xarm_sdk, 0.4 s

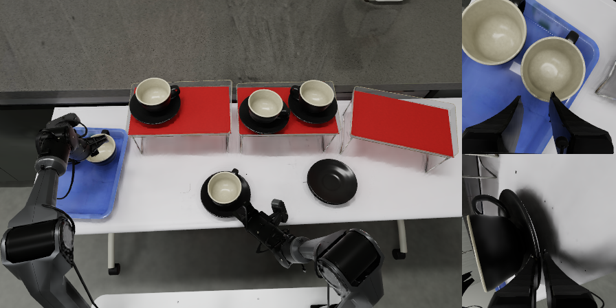R 301 -72 26, 67 49 -56, -45 -33 -83, 6. L 456 379 125, 34 10 -94, 45 -89 7, 28. Camera 1 0 936, 48 -5 -88, -4 -100 3
right.set_servo_cartesian([301.1, -71.9, 26.1, -124.2, -0.1, -53.9])
right.set_gripper_position(52)
left.set_servo_cartesian([455.8, 379.0, 124.9, 175.7, -20.2, 28.5])
left.set_gripper_position(239)

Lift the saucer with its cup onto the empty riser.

right.set_servo_cartesian([271.3, -96.4, 67.6, -121.7, 0.1, -54.4])
right.set_gripper_position(0)
left.set_servo_cartesian([469.1, 411.7, 115.3, 176.3, -20.4, 30.9])
left.set_gripper_position(242)
